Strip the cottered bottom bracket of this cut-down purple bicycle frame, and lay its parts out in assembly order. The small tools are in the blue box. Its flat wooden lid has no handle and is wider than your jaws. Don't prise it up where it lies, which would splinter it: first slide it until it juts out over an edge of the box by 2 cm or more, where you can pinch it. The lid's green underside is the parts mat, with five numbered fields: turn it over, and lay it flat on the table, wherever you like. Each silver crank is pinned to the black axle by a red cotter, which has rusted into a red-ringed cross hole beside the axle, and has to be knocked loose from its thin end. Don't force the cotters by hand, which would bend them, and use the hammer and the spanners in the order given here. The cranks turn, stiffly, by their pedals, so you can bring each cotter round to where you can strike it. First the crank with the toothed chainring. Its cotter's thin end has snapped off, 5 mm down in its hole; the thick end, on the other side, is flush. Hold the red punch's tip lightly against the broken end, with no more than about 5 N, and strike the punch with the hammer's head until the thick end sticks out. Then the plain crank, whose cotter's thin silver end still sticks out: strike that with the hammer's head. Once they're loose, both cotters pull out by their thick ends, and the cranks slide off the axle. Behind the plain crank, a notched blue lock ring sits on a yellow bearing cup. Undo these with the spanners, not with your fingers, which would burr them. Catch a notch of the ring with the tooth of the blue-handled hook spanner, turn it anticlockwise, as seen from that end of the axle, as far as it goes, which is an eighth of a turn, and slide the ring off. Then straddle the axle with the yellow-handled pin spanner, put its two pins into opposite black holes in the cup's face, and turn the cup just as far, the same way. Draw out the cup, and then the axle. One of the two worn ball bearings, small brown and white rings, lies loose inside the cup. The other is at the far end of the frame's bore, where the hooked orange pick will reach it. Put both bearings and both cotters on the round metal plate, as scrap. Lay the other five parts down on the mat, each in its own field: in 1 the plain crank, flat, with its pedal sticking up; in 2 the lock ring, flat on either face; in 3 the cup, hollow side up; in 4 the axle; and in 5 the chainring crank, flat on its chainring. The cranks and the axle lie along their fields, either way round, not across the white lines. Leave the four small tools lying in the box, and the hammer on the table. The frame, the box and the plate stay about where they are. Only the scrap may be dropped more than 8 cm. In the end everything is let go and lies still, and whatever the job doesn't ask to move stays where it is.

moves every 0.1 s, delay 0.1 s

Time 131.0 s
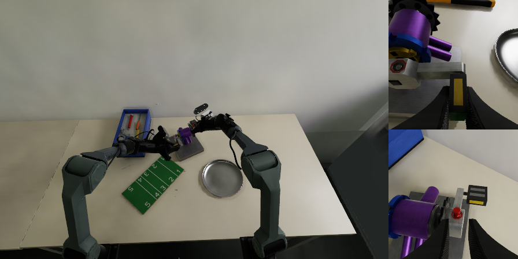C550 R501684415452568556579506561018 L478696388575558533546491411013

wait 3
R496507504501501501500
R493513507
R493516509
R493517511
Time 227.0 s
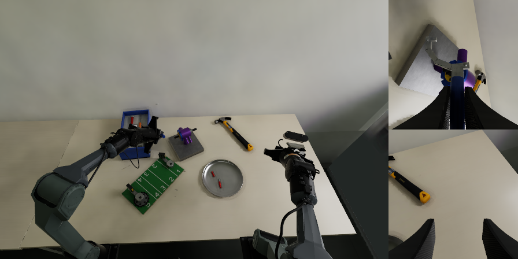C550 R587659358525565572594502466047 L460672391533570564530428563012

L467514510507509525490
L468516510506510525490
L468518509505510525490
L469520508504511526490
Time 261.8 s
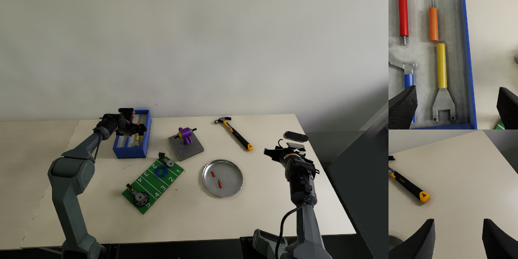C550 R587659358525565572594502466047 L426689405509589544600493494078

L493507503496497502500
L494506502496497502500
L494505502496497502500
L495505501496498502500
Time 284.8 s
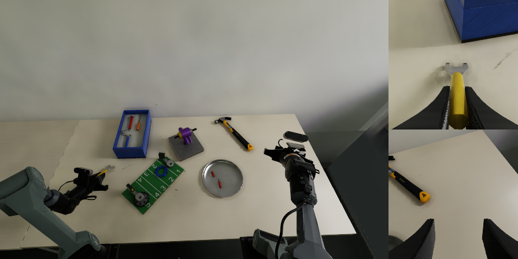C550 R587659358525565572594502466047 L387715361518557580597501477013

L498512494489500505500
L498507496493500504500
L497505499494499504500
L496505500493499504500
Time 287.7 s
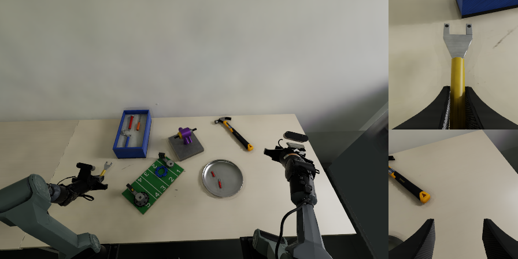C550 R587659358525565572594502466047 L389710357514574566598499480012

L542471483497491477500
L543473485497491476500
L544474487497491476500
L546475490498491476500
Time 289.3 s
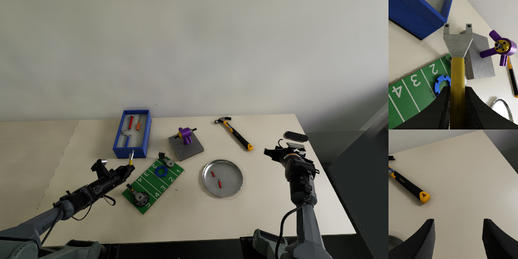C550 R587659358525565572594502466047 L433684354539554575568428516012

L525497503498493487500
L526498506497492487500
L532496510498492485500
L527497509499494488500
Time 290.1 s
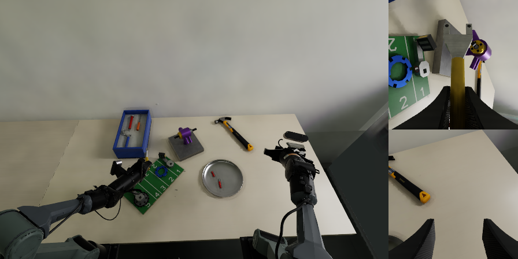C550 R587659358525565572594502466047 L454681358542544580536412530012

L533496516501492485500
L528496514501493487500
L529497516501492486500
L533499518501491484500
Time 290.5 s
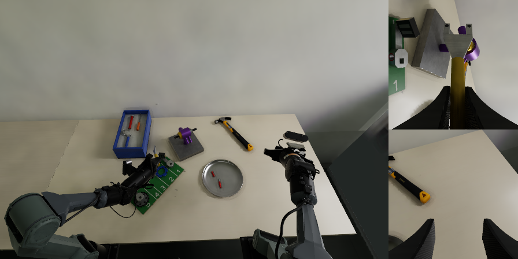C550 R587659358525565572594502466047 L463681363541538583521408532012

L529499516501493486500
L530500517501492486500
L532501519500492485500
L530502518500492486500
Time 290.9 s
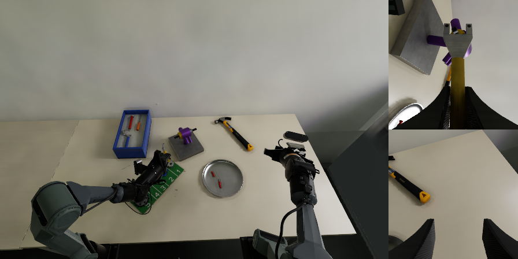C550 R587659358525565572594502466047 L473681368540533585506406533012

L530503519500492486500
L530504519501492487500
L528504518501493488500
L519503513501494491500
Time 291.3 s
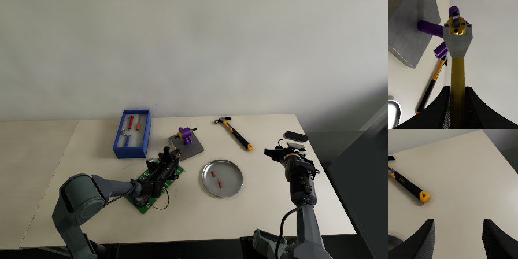C550 R587659358525565572594502466047 L484683375537527589486407534012

L511503514501496495500
L506504516501498498500
L503503514
L502504513
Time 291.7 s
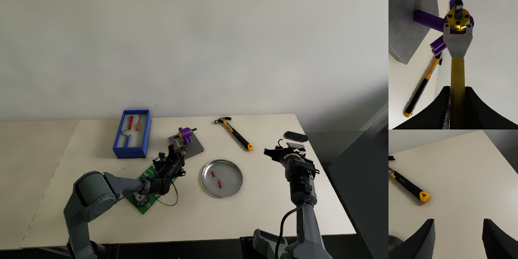C550 R587659358525565572594502466047 L487683378536525590481408534012

L502505512
L502506511
L501507510
L500507510
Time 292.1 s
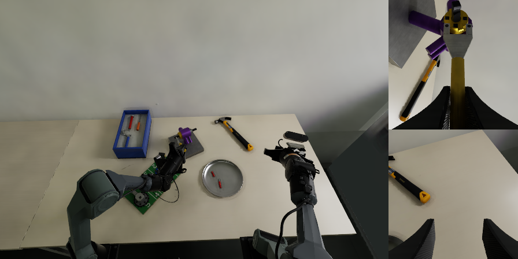C550 R587659358525565572594502466047 L488684382536525590480408533012

L500506508
L500505507
L500505506
L500505505
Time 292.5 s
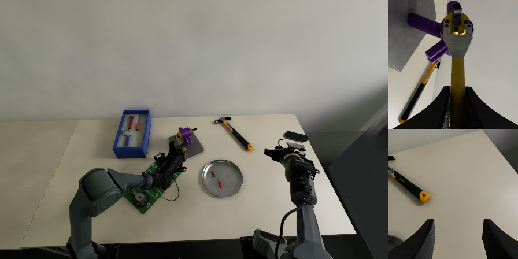C550 R587659358525565572594502466047 L488685384536525590480408533012

L500504504
L500504503
L500504502
L500503502
L500504502
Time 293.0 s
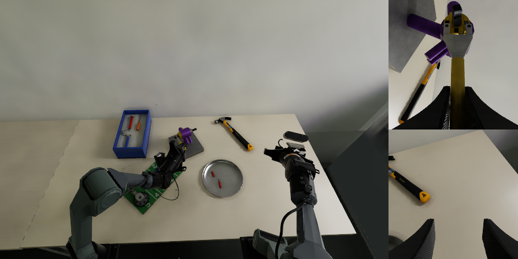C550 R587659358525565572594502466047 L488685385536525590480408533013

L500503502
hold
hold
hold
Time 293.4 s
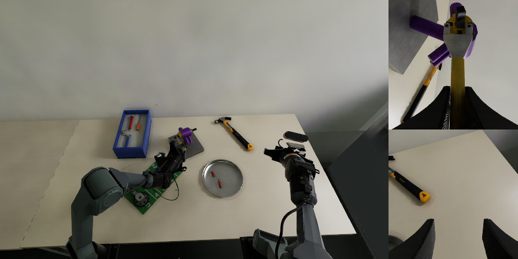C550 R587659358525565572594502466047 L488686385536525590481408534013

hold
L499499502501499501488
L498499503501499501488
L497500505501499500489
L496501506
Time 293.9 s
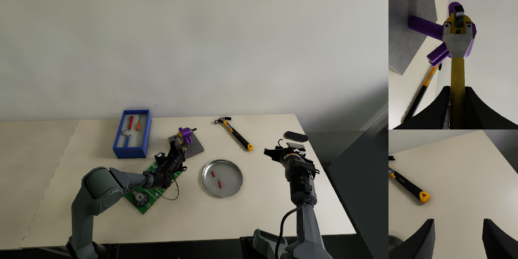C550 R587659358525565572594502466047 L487686386536525590482407533012

L497501507
L498500507
L499500506
L500501505
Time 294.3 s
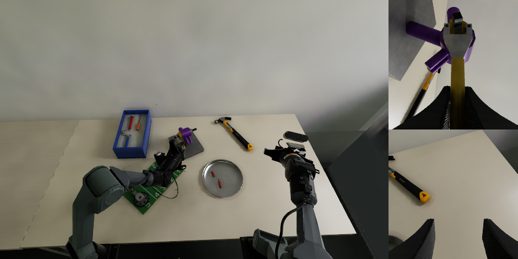C550 R587659358525565572594502466047 L486687388535525590482407532012

L502501504
L502501504
L502501502
hold
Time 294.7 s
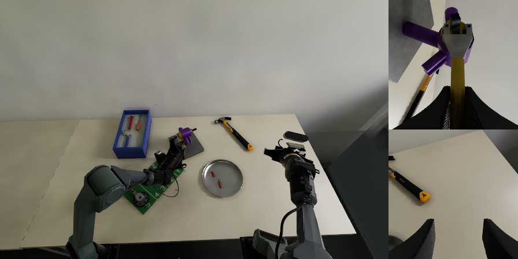C550 R587659358525565572594502466047 L487687389535524591482407532012

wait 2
L501501500
L502502500
L503502500
L503502500
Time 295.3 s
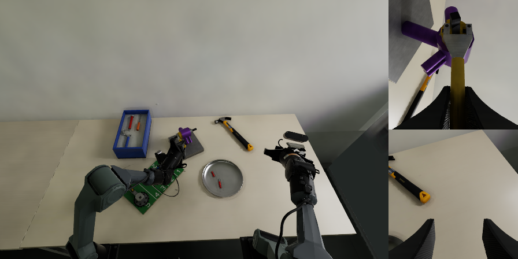C550 R587659358525565572594502466047 L487687390535524591482407532012

L502501500
hold
hold
hold
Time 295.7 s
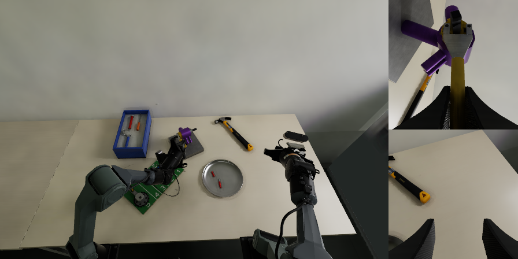C550 R587659358525565572594502466047 L488687390535524590482407532012

hold
L500502499
L499502500
hold
L499501501
L500501501
L501501501
L503500501
L504500501
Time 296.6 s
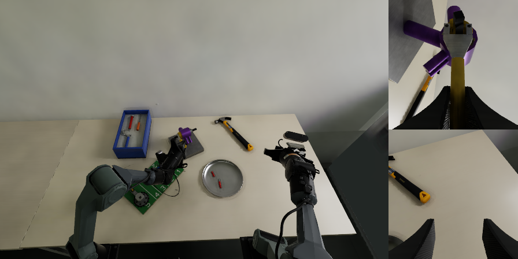C550 R587659358525565572594502466047 L488688390535525590482407532012

L504500501
L505500500
L505501499
L504501499
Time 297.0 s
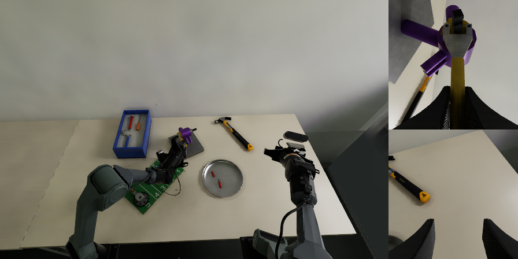C550 R587659358525565572594502466047 L488688391534524591481407532012

L503501498
L503501498
L502501498
L502501498
L502501498
L502501499
L502501499
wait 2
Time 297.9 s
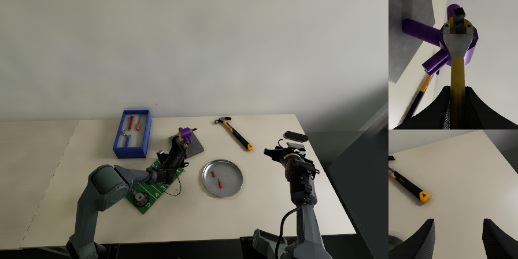C550 R587659358525565572594502466047 L489688391534525591481407532012

hold
L499496501498501499490
L497492503495502497490
L496489505490502495490
L496487506487502493490
L496486506484502491490
L496486507483501490490
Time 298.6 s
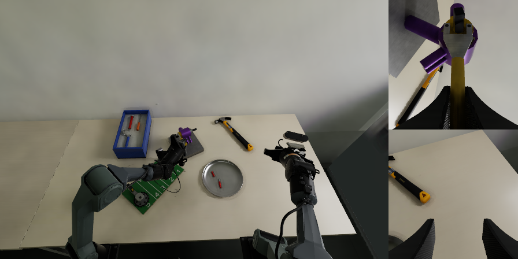C550 R587659358525565572594502466047 L488686392537532587478412542012

L495486508482501490490
L495486509482501490490
L494486509481500490490
L493487510481500489490
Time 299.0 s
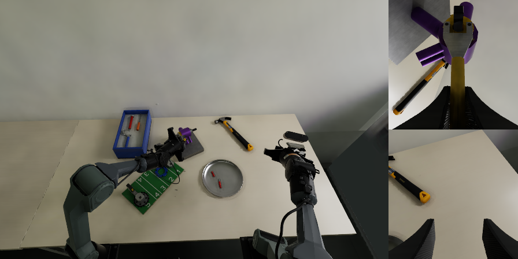C550 R587659358525565572594502466047 L488682394543546578470426560012

L492488510480499489490
L492490510480499489490
L491491510480499490490
L491491511480499490490
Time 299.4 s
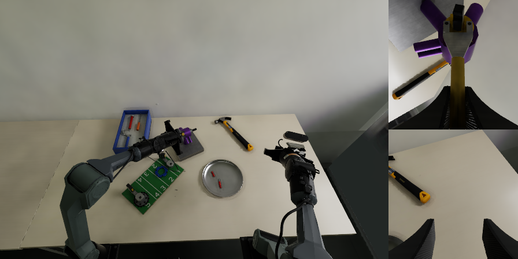C550 R587659358525565572594502466047 L486679397548555568464442573012

L491493510482499491490
L492494509484499492490
L492495508486499492490
L492495508486498492490
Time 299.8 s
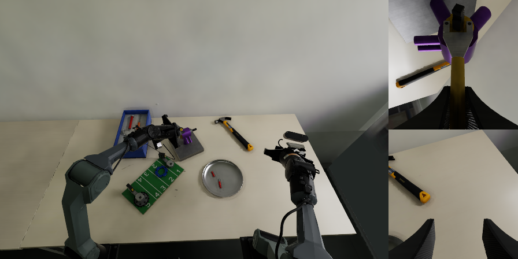C550 R587659358525565572594502466047 L485677400554563556460461583012

L492496508487498493490
L493496507488498493490
L494497505492498495490
L494498503495498497490
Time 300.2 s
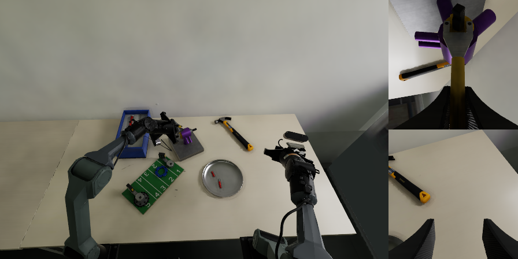C550 R587659358525565572594502466047 L484676402557566549459471587012

L494498503496497497490
L495498503496496496490
L495498503496496496490
L495498503497496497490
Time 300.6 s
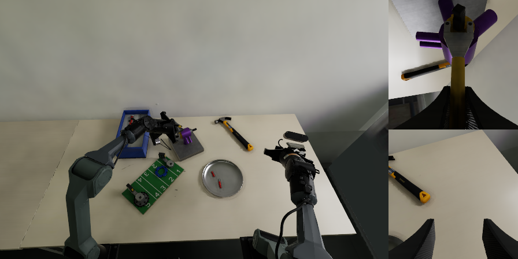C550 R587659358525565572594502466047 L484676402557566548460471587012

L495498503497496497490
L495498503497496497490
L495498502497496497490
L496499502498497498490
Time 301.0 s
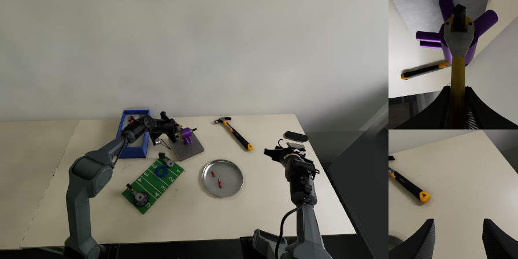C550 R587659358525565572594502466047 L484676402558566548459473587012

L496499502498497498490
L496499502498497498490
L496499502499498498490
L497499502
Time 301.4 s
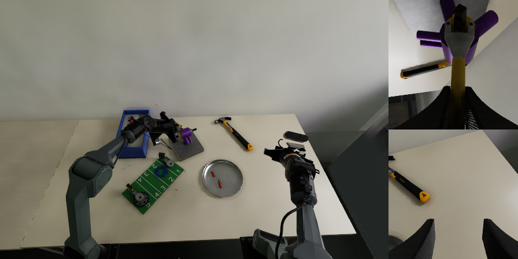C550 R587659358525565572594502466047 L484676402558566548458474587012

L497499502
L497499502
L497499501
L500499499503500502490
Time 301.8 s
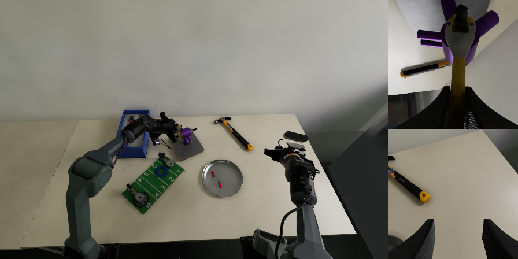C550 R587659358525565572594502466047 L484676402558566548457475587012

L503500496507501504490
L504500494508501504490
L504500494509503505490
L501500494508504506490
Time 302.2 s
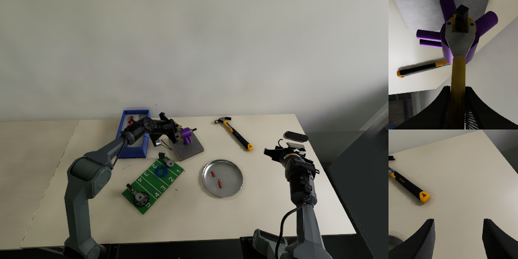C550 R587659358525565572594502466047 L483676402557564551453474584012

L498500494507505506490
L495499492507506507490
L493497490507507507490
L495492486508507508490
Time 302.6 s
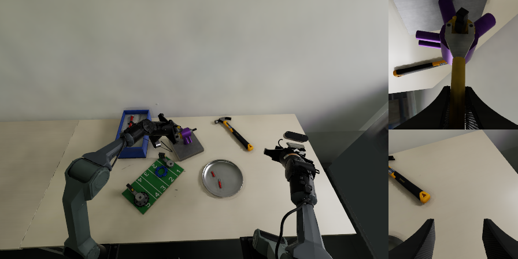C550 R587659358525565572594502466047 L482677401556563553452473583012

L498486483508508508490
L499478476510508509490
L500469470513508510490
L501470473515514515490
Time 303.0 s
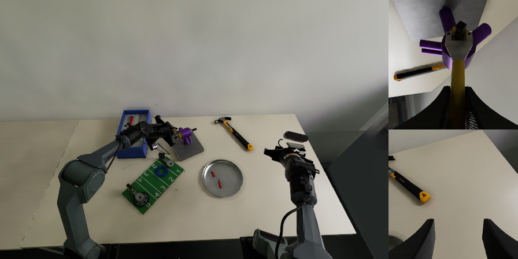C550 R587659358525565572594502466047 L478674398554564555450471582012

L501487480516519521490
L503503483515524526490
L503509482513526528490
L502508483513527529490
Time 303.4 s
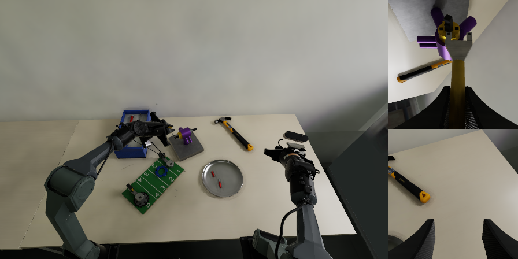C550 R587659358525565572594502466047 L474669394550566556463458583012

L500505485514527529490
L499502488515528528490
L498501490515528528490
L497502491515528528490
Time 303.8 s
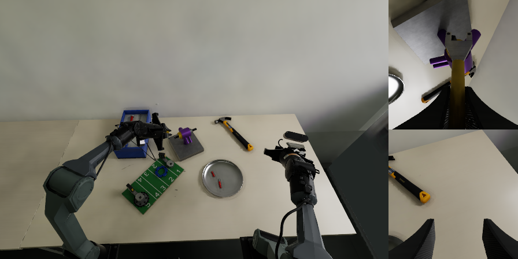C550 R587659358525565572594502466047 L470672391545574551488449585012

L495503493514527528490
L493503495514528528490
L492503496514528528490
L490504497514528528490
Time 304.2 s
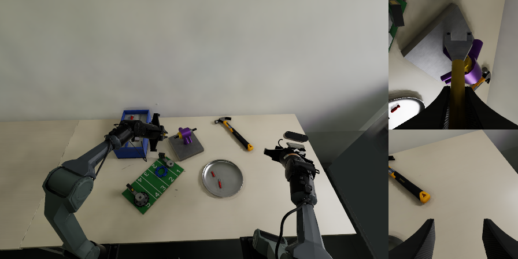C550 R587659358525565572594502466047 L465674390537579549514444581012

L490505498513528528490
L488506499513528528490
L487507500512528528490
L486509501512528528490
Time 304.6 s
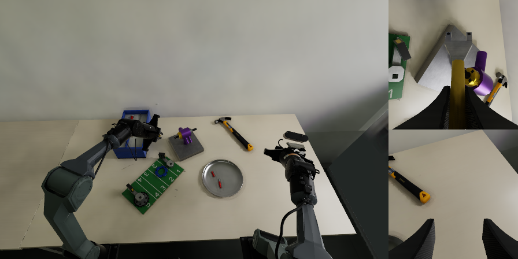C550 R587659358525565572594502466047 L458675391529582549538443573012

L485511501511529529490
L484512502511529529490
L484512504511529529490
L483512506511528529490
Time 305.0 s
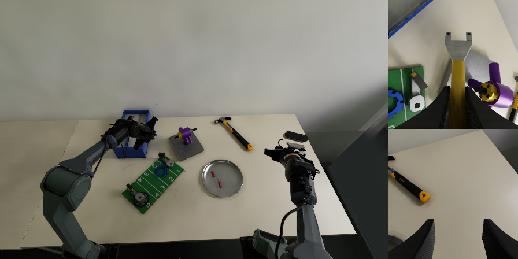C550 R587659358525565572594502466047 L451679392521584549558448563012

L484512509511528529490
L483512511511529529490
L483513512510529529490
L482516513510529529490
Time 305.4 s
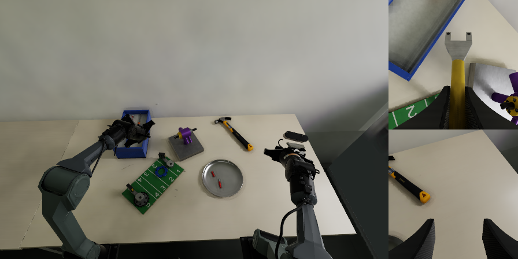C550 R587659358525565572594502466047 L440682395511584553579461546012

L481518514509529529490
L480518516509529529490
L480518517508529530490
L480517518508530530490
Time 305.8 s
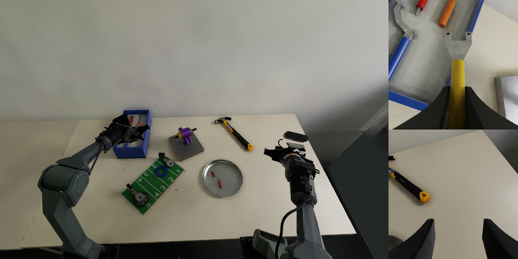C550 R587659358525565572594502466047 L428687399502582557592476531012

L481517518508530530490
L493522512506525524490
L505526506504520517490
L514528502502517512490
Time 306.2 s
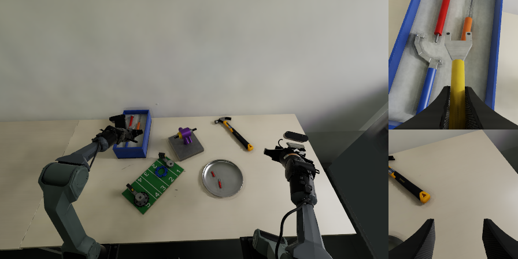C550 R587659358525565572594502466047 L419692403496579561598491518012

L518527501501516510490
L518520500501515510490
L519517500501515510490
L519516500501515509490
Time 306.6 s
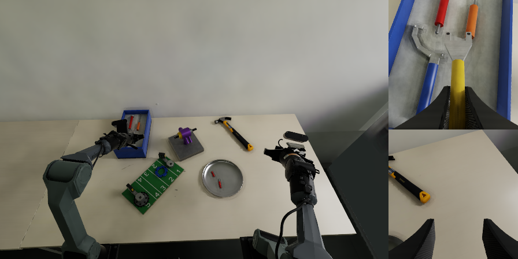C550 R587659358525565572594502466047 L418699403495579561598492517012

L519515500501515509490
L519513499500515509490
L519512499500515510490
L519512498500515510490
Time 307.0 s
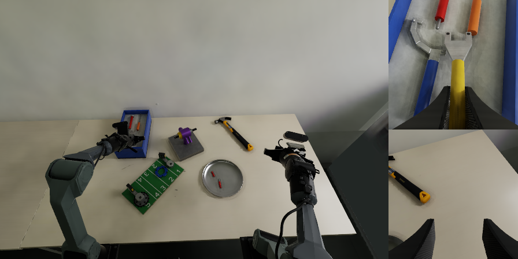C550 R587659358525565572594502466047 L418702403495579562598492517012

L519513498500515509490
L520515498500516509490
L520514497499516509490
L519513496499515510490
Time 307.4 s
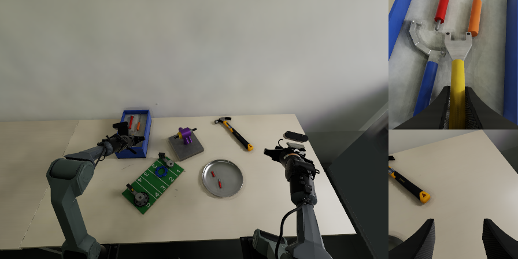C550 R587659358525565572594502466047 L418703404496577563598492517012

L519513495498515510490
L518513495498514509490
L518513495498515510490
L518513495498515510490
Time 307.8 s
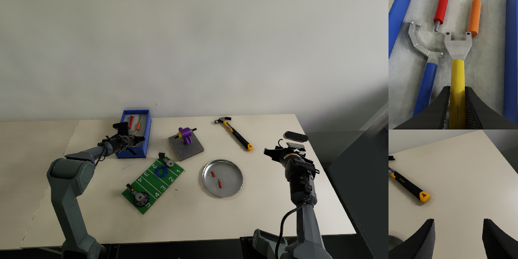C550 R587659358525565572594502466047 L418703405496577564598492516012

L518512495498514509490
L514510495498511507490
L509507496498507505490
L505507496498505504490
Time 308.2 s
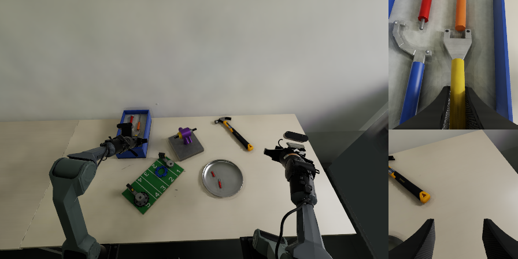C550 R587659358525565572594502466047 L421704404497577564600497508012

L504506496498504503490
L502505497498502502490
L501505497
L501505497
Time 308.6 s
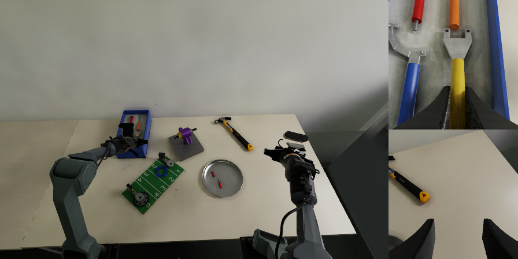C550 R587659358525565572594502466047 L422704404498577564600500504012

L500505497
L500504498
L500504498
L499504498
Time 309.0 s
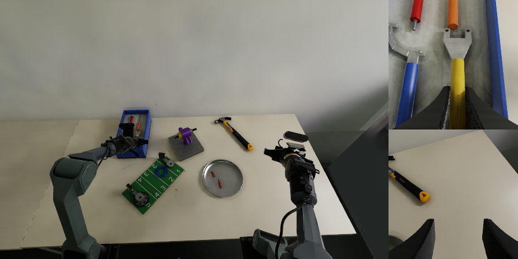C550 R587659358525565572594502466047 L422704404498577564600500504012

L499503498
L499503498
L499503498
L499503498499499500517
L499502499499499500517
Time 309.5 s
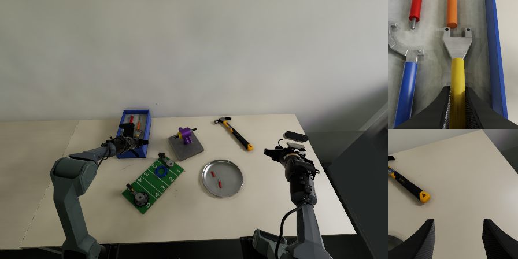C550 R587659358525565572594502466047 L423705404498578563600500503014

L498500500500499500512
L495496501
L496496502
L496497501
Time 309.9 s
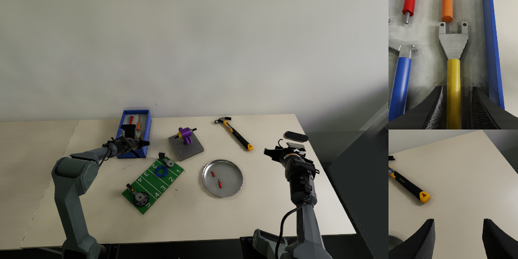C550 R587659358525565572594502466047 L424706403499578562600500502027

L496497501
L496497501
L497497501
L498497501
